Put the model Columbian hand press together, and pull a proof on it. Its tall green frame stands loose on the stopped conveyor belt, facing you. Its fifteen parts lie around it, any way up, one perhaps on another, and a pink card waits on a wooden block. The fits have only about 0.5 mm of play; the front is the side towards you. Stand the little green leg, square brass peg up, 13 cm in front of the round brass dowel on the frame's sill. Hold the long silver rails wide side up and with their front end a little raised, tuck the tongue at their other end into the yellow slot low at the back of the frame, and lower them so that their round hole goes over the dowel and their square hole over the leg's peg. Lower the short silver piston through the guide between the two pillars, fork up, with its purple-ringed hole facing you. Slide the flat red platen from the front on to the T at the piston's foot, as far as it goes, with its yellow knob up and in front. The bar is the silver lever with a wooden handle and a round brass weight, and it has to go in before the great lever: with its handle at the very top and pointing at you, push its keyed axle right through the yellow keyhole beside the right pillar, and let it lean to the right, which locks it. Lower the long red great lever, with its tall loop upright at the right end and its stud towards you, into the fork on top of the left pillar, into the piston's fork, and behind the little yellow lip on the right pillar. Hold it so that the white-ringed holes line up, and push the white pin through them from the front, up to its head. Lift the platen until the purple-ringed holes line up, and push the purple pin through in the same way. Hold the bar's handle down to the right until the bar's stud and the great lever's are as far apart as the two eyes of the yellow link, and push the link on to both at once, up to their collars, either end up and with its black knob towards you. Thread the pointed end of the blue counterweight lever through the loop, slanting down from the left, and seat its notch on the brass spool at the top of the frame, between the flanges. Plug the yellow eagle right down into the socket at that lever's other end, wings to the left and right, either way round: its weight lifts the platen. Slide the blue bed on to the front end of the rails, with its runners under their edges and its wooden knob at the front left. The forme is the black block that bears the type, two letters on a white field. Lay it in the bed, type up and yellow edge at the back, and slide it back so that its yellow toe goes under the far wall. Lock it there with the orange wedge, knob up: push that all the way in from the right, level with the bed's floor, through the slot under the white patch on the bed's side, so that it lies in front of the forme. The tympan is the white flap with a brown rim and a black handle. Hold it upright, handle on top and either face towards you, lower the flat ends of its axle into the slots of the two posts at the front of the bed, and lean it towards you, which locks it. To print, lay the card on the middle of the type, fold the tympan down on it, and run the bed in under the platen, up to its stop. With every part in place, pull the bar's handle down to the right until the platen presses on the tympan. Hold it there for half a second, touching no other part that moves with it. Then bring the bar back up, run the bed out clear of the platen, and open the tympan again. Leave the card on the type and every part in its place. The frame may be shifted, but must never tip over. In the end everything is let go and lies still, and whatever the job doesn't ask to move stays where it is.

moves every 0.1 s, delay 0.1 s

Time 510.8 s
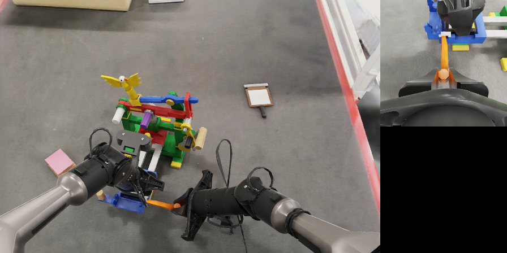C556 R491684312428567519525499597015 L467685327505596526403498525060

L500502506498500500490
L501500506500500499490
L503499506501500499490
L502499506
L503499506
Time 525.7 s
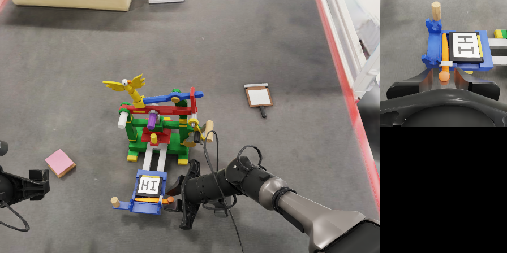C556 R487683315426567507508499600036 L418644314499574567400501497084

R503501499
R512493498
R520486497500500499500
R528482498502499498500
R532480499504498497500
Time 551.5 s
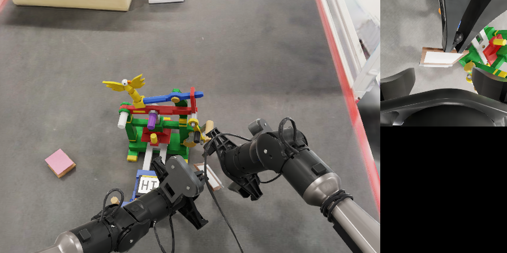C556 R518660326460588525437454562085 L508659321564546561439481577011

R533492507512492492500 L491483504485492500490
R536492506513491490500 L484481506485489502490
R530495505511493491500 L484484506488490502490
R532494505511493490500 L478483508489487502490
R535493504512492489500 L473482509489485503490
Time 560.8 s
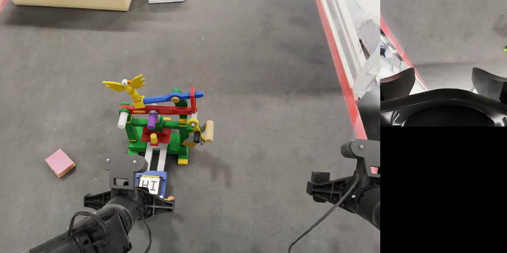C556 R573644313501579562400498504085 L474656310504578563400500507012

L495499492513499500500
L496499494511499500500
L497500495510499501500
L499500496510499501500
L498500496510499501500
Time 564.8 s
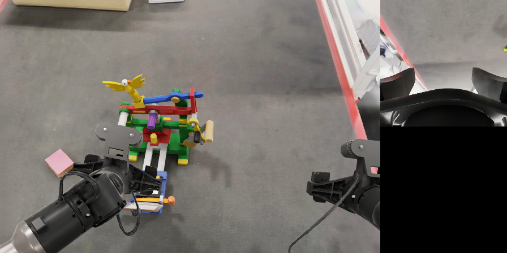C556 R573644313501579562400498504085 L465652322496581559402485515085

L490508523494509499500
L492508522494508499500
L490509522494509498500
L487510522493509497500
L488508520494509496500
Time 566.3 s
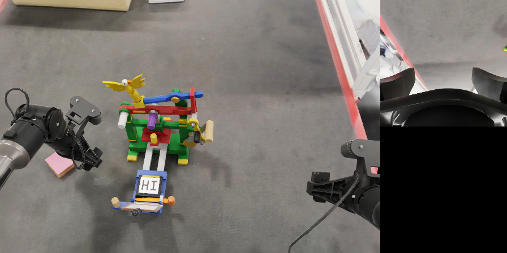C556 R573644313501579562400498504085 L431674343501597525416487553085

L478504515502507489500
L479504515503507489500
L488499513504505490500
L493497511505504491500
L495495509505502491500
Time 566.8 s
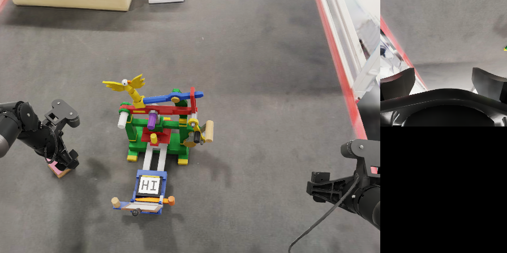C556 R573644313501579562400498504085 L417682346508598518423495563085

L497494509506502491500
L498493509506501492500
L501491509506500492500
L504489510506499492500
L505488510507498492500
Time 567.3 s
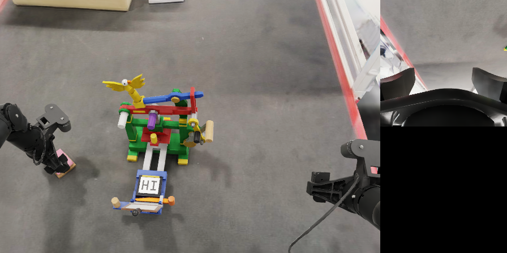C556 R573644313501579562400498504085 L411687346511598515428497569085

L506488510507498492500
L506488510507498492500
L506488510507498492500
L508487511507497492500
L510484511507497492500
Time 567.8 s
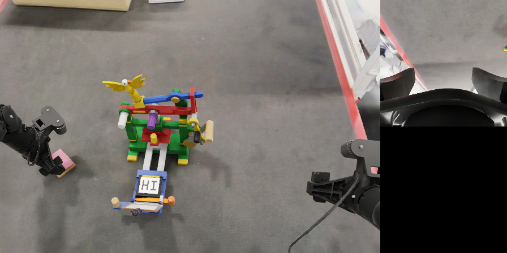C556 R573644313501579562400498504085 L408689345512598514429499571085

L512483511507496492500
L513482511507496492500
L514483510507496492500
L514483510507496492500
L513484509507496493500
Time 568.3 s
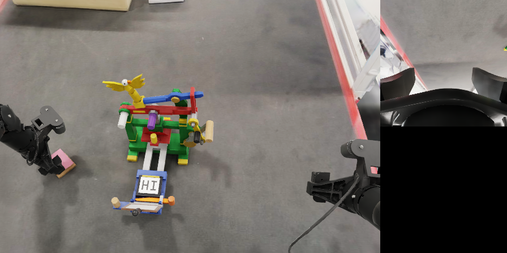C556 R573644313501579562400498504085 L408688346514598515429500570085

L510487507506497495500
L506491506504498497500
L503497504502499498500
L501500502
hold
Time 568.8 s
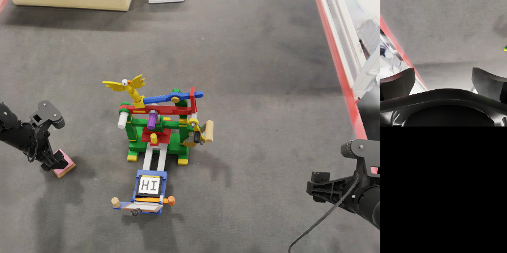C556 R573644313501579562400498504085 L411685348518596519427500569085

hold
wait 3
L504509499498500500500
L507516498497501500500
L509519497496501499500
L509521497496502499500
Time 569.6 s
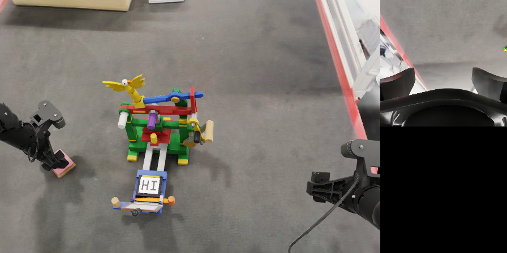C556 R573644313501579562400498504085 L411686348518596520427500568085

L509519498497501499500
L508517499
L507515499
L506511498
L504508500500501500500
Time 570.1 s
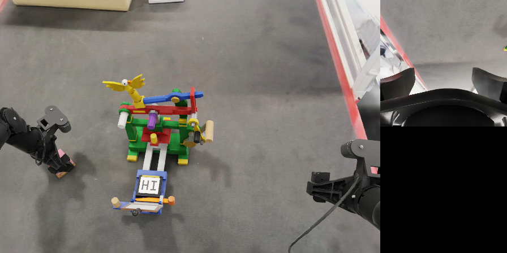C556 R573644313501579562400498504085 L412692349519597518427501568085

L502507502501501500500
L501506504502500500500
L502506502
L502505500
L502505498
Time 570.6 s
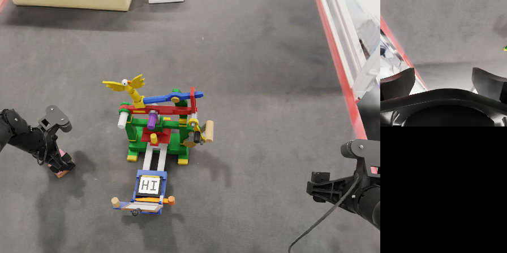C556 R573644313501579562400498504085 L412693351518596521427499568085

L502505497
L502504497
L502504498
L502504498
L502503498
L502501499
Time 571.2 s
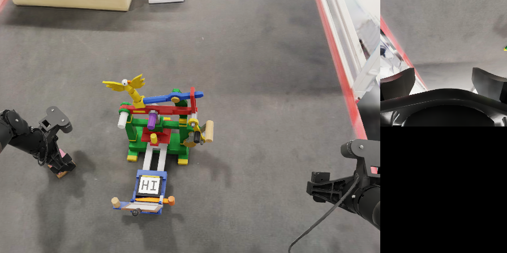C556 R573644313501579562400498504085 L412694350519596520427500568085

hold
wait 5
L500500500500500500495
L500500500500500500495
L500500500500500500495
L500500500500500500495
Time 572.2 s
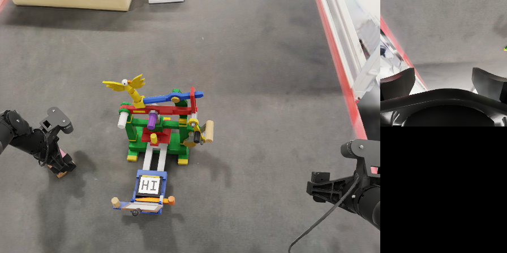C556 R573644313501579562400498504085 L413694350519596520427500568080

L500500500500500500495
L500500500500500500495
L500500500500500500495
L500500500500500500495
L500500500500500500495
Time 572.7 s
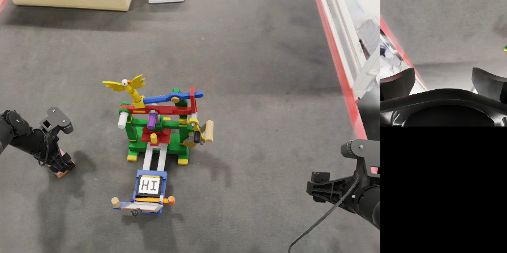C556 R573644313501579562400498504085 L413694350519596520427500568071

L500500500500500500495
L500500500500500500495
L500500500500500500495
L500500500500500500495
L500500500500500500495
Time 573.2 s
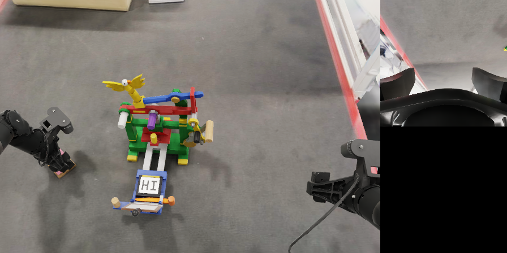C556 R573644313501579562400498504085 L413694350519596520427500568065

L500500500500500500495
L500500500500500500507
hold
hold
hold
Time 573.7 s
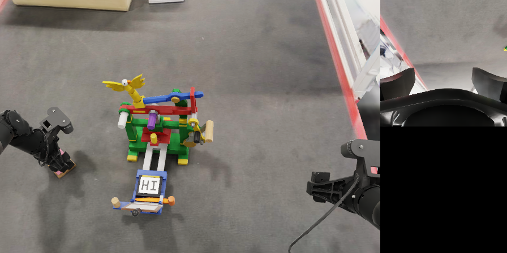C556 R573644313501579562400498504085 L413694350519596520427500568065

L500490501501500501500
L500480501
L504470500501499501500
L507463498501498501500
L519468493498494501500
L530476488496491501500
L530483487495490501500
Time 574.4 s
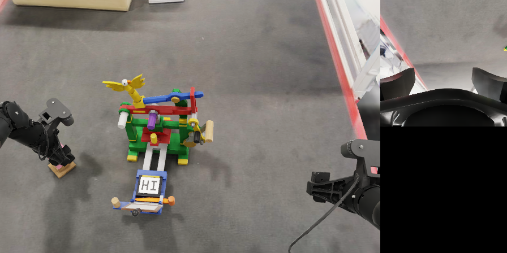C556 R573644313501579562400498504085 L417685350517596521425499566065

L531485485496489501500
L531485483496487501500
L528487484496488502500
L529486483497487502500
L530486481498486503500
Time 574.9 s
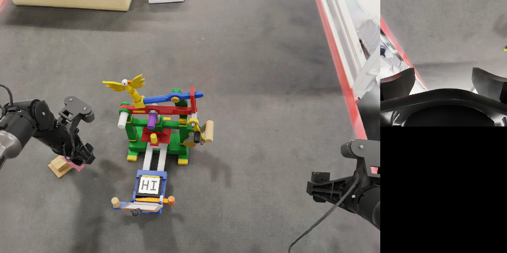C556 R573644313501579562400498504085 L432678345513597519416501554065

L525488482498487503500
L527489484499486502500
L528491484500485503500
L522494487500487503500
L524500491500488502500
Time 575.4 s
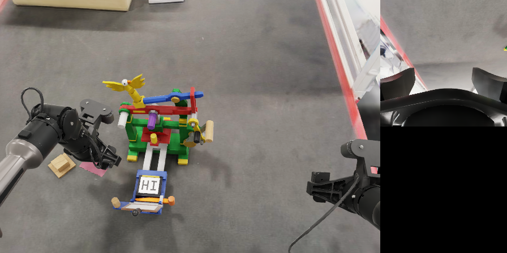C556 R573644313501579562400498504085 L446673338508598520408500539065

L528506494501487502500
L526507496502488502500
L530507498503488501500
L531506500504489500500
L530505501505489500500
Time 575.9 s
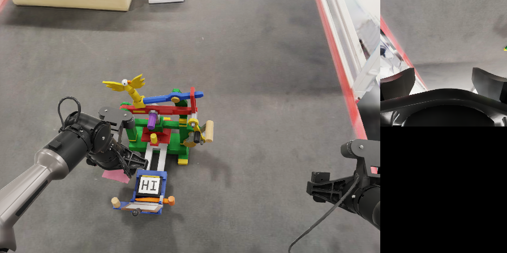C556 R573644313501579562400498504085 L461675333505598522402500522065

L520502504505492501500
L515502503504493501500
L513502502504494501500
L512502502504495501500
L511502502504496501500
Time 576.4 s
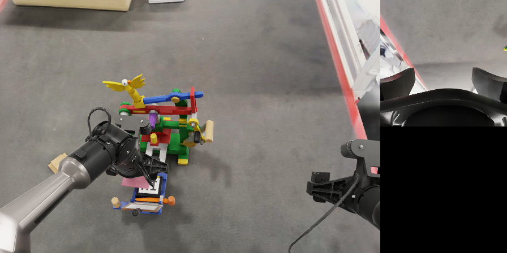C556 R573644313501579562400498504085 L471676330505597524401502512065

L508502503503497501500
L505502504503497502500
L504502504503497502500
L504501505503497502500
L504500505503498502500
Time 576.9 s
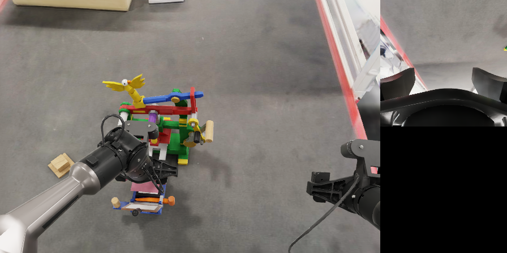C556 R573644313501579562400498504085 L475677328504597524400503508065

L503500506504498502500
L500499507504499502500
L497499508504500502500
L496499508503500503500
L495499508503500503500
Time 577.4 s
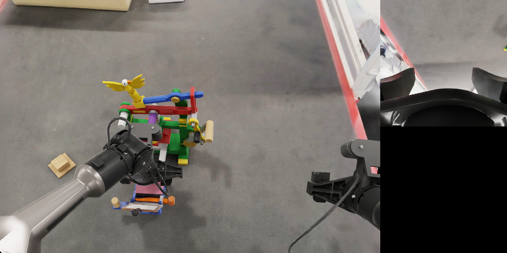C556 R573644313501579562400498504085 L477677327504597524400503506065

L495499508503500503500
L496499506503500502500
L498499505
L499499503
hold
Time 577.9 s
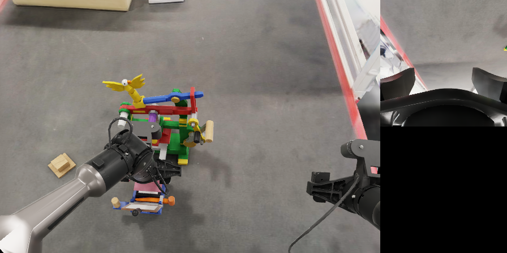C556 R573644313501579562400498504085 L476677329502596527400501506065

hold
hold
L499505498499500500500
L497509497498500501500
L497509496
L497511496
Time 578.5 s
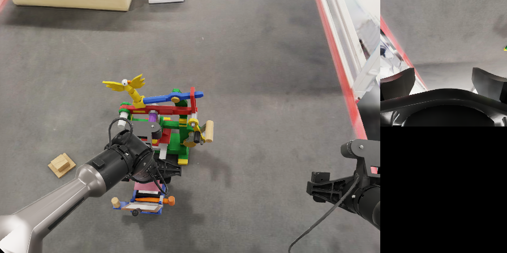C556 R573644313501579562400498504085 L476678329502596527400500506065

L497512497
L497512497
L497511497
L499508500500499500500
L500507502
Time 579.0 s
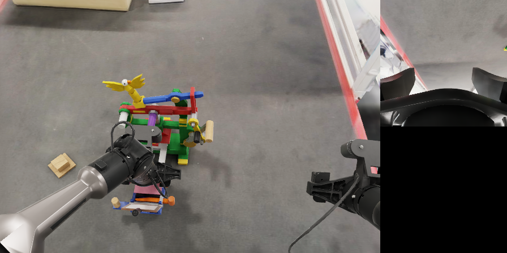C556 R573644313501579562400498504085 L475681329502596526400500506065

L500505501
L499504500
L499502499
L499502499
L499501499
L499501499
L499501499
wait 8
R490498502499495499494 L499499502501500500514
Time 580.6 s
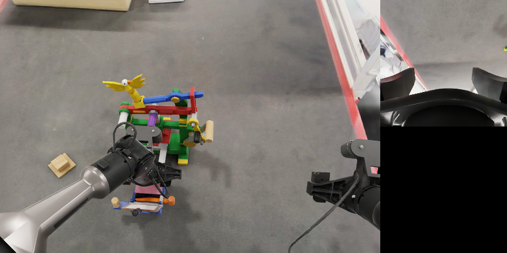C556 R573644313501579562400498504085 L476682329502596527400500506065

R479495503498491498494 L499496504502499499511
R467494505498487496482 L499496504502499499515
R461496506499484494485 L500496504501499499510
R465497505499486494493 L500496503501499499505
R465497503500486494484 L499497503
